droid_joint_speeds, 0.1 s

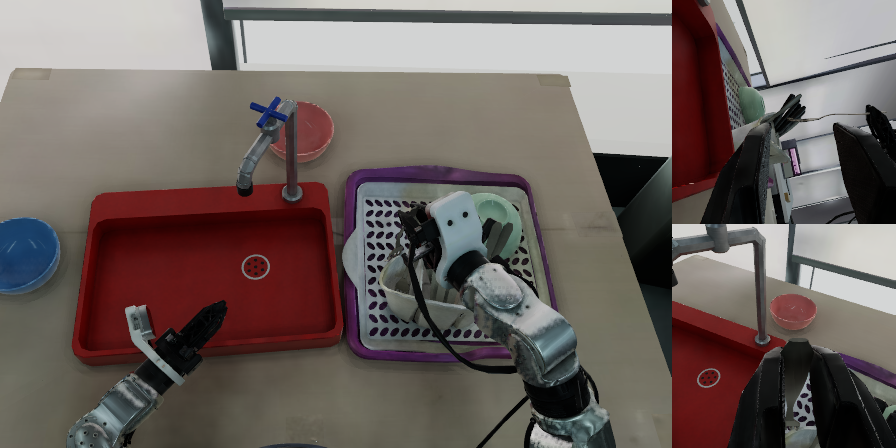R joints -61 -62 7 -7 78 60 -4, 396 -133 288, 85 45 -27, 48 -87 6, 14. L joints -21 13 36 2 -95 72 3, 334 114 139, 75 -65 11, -21 -8 97, 35. Camera 12 2 885, 52 -6 -85, -3 -100 6

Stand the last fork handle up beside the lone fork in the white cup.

[-0.19, -0.03, 0.04, 0.21, 0.08, 0.24, -0.05, 1.00, 0.00, 0.00, 0.00, 0.00, 0.00, 0.00, 0.00, 0.56]
